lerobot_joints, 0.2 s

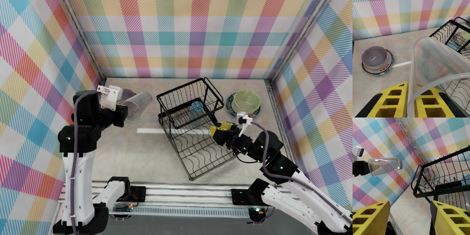R joints 44 37 41 -8 -9 33, 191 -87 351, 61 79 -7, 64 -53 -56, 51. L joints 0 57 90 -69 15 7, 241 263 392, 78 -26 -58, -27 -96 7, 5. Camera -148 49 962, 53 2 -85, 3 -100 -1
{"right_j1.pos": 44.4, "right_j2.pos": 36.6, "right_j3.pos": 41.4, "right_j4.pos": -8.1, "right_j5.pos": -8.6, "right_j6.pos": 33.2, "right_grip.pos": 55, "left_j1.pos": -0.2, "left_j2.pos": 56.6, "left_j3.pos": 89.5, "left_j4.pos": -68.9, "left_j5.pos": 15.0, "left_j6.pos": 6.9, "left_grip.pos": 5}

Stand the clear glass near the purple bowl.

{"right_j1.pos": 38.0, "right_j2.pos": 42.2, "right_j3.pos": 46.2, "right_j4.pos": -10.9, "right_j5.pos": -17.6, "right_j6.pos": 6.7, "right_grip.pos": 54, "left_j1.pos": 7.7, "left_j2.pos": 69.7, "left_j3.pos": 93.0, "left_j4.pos": -80.1, "left_j5.pos": 12.5, "left_j6.pos": 9.2, "left_grip.pos": 0}
